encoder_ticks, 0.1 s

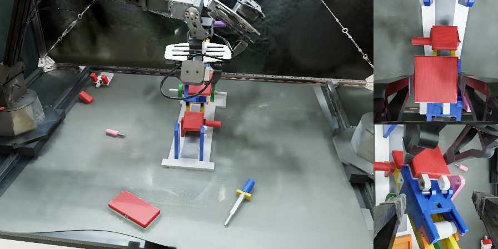R joints -34 7 5 45 74 -147, 114 -40 226, -52 47 -71, -4 82 57, 66. L joints -2 26 -19 19 83 83, 58 -18 167, 29 -2 -96, -1 100 -3, 58. Camera -745 -87 587, 82 11 -56, 13 -99 0
1660,2132,2108,2561,2895,370,66,2024,2342,1835,2263,2989,2997,58

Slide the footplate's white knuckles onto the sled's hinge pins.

1660,2132,2108,2561,2895,371,66,2024,2353,1833,2264,2991,2991,17
